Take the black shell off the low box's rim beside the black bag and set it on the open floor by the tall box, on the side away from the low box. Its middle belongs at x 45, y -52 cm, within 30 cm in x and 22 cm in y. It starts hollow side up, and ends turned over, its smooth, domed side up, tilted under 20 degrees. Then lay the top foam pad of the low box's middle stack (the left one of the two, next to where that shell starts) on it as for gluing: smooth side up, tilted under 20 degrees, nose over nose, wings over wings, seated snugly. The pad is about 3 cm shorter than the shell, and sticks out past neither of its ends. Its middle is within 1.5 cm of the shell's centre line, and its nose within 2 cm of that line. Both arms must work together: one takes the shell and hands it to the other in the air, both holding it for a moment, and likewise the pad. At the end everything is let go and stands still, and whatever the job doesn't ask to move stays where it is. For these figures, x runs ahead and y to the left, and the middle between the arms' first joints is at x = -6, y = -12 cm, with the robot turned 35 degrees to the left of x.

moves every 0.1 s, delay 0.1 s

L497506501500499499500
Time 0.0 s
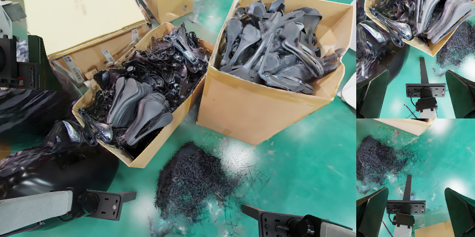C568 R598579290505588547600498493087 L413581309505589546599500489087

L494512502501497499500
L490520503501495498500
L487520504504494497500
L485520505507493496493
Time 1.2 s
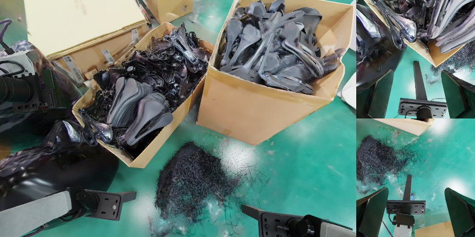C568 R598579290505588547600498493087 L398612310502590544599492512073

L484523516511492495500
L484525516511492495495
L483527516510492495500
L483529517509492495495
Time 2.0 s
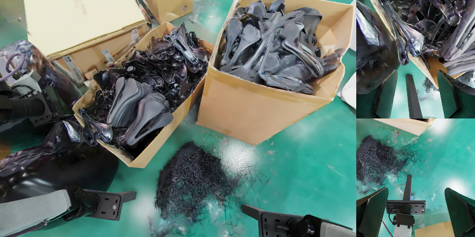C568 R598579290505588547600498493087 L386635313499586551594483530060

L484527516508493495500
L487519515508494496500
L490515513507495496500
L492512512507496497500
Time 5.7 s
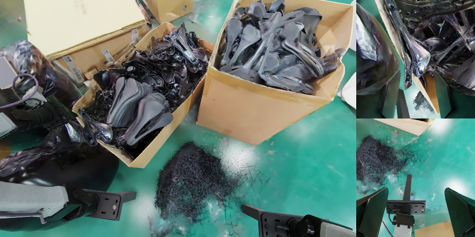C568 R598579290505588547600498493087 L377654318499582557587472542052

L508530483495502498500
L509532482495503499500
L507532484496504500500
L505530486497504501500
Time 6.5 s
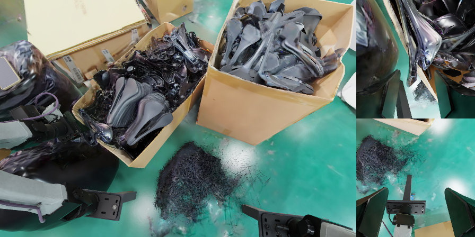C568 R598579290505588547600498493087 L382671308504587549585471544052

L501516496500503501500
L500513498500503502500
L499511500501503502500
L500510499501503502500
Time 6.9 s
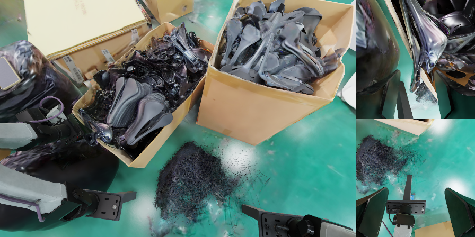C568 R598579290505588547600498493087 L382676308505587548586471543052

L500510498
L501510498
L500509499
L501506498500502501460
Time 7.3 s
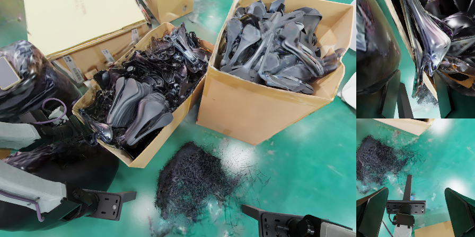C568 R598579290505588547600498493087 L382679308504587549586472543052

L501503498500502501460
L501502498500502501464
L502502497499502501487
L502502497
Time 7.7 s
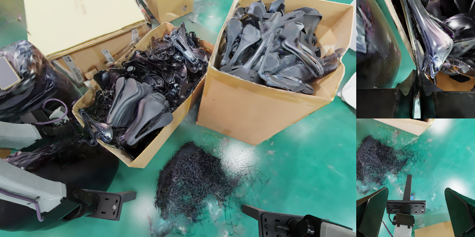C568 R598579290505588547600498493087 L382680308504587549586472542004

L502502497
L502502497
L502502497
L502502497
L502502497
L501502497
L500501497
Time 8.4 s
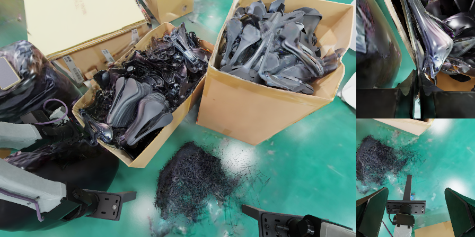C568 R598579290505588547600498493087 L382680308504587549586472542004

L500501497
L501501497
L501501497
L501501497
L501501497
L501501497
L501501497
L501501497
L501501497
L500501497
L500501497
L501494497
L501488497
L502475496
L501461497
L502450498
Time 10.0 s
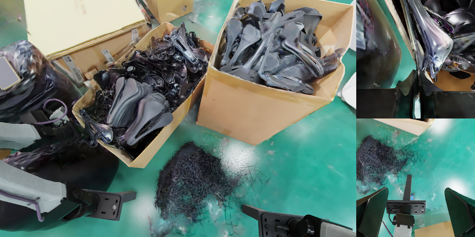C568 R598579290505588547600498493087 L383678307505588548587472541004

L502444499
L503449499
L502455501
L500467504
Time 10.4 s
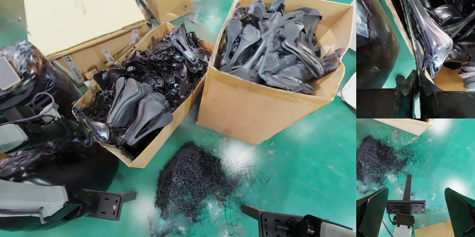C568 R598579290505588547600498493087 L384665305505588548587473541004

L498477505
L497483507
L496483509503499502497
L494483512504499502497
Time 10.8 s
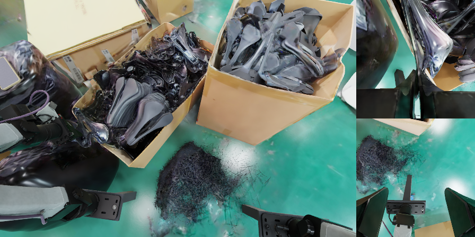C568 R598579290505588547600498493087 L386662303507589545586472542004

L493482513505499503497
L493482513505499503497
L493482513505499503497
L493482513505499503497
L493482513505499503497
L493482513505499503497
L494484512505499503497
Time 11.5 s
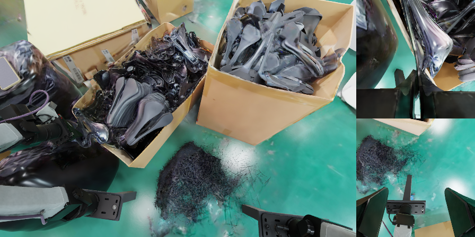C568 R598579290505588547600498493087 L385661303506589546586472542004

L496489509503499502497
L499495504
L500499502
L500499502
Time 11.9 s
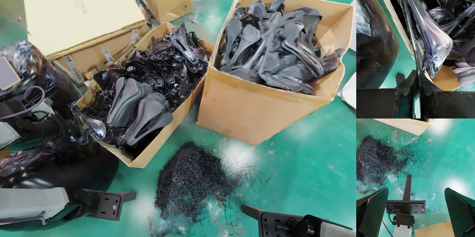C568 R598579290505588547600498493087 L384658305504587548587473541004

L499499502
L499499503
L499499502
L499499502
L500499502
L500499502
L500499502
L500499502
L500499502
L497489502501497499497
L495480502502496498497
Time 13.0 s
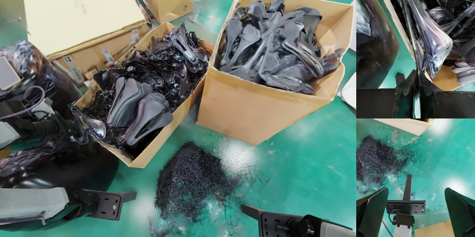C568 R598579290505588547600498493087 L384658305504588548587473541004

L493467501503494497497
L492458499503492496497
L495466497502493495497
L499467494501493494497
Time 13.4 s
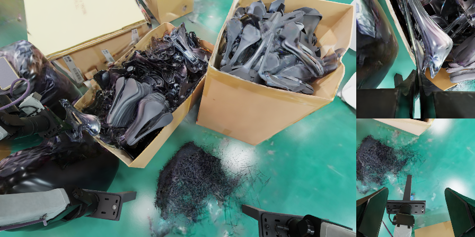C568 R598579290505588547600498493087 L381647307501586551585472545004

L504467491501493492497
L505468491501494491497
L507462492503494491497
L511460492503495491497
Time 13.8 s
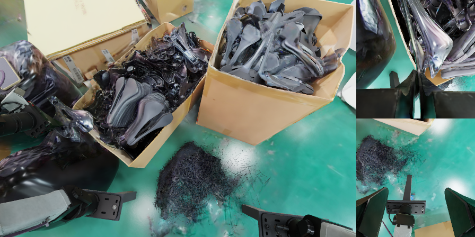C568 R598579290505588547600498493087 L380637306500585553581469550004

L513465491503496491497
L517464490503497490497
L521464490503497489497
L520469491502498489497
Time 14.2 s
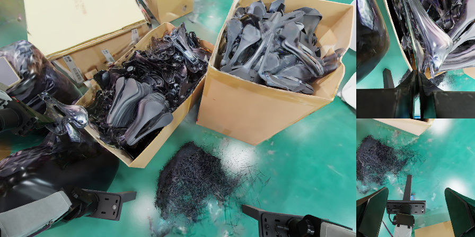C568 R598579290505588547600498493087 L383624304501583555577464552004

R495503500 L525468492503499489497
R489506500502500500500 L530469492503500488497
R489506500 L527476494503501489497
R484505500505501500493 L531476495503503488497
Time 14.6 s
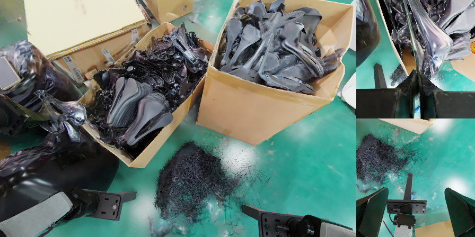C568 R596581289503589545600499494087 L388614302505582557573458553004

R482503501508503499493 L536476496503505487497
R475509500509503499494 L543475496503507486497
R472512501510504500500 L546474496504508485497
R471515502511505500500 L548476496503509485497
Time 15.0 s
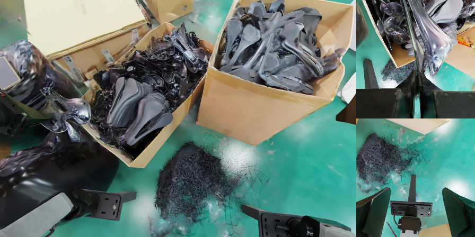C568 R588586288502588547600500496079 L397607301514580558572451549004

R471516504512506501500 L549479497502510484497
R471516505512507501500 L550482497501511483497
R472516506513507502500 L550483496501511482497
R473517507514507502500 L550485495500511482497
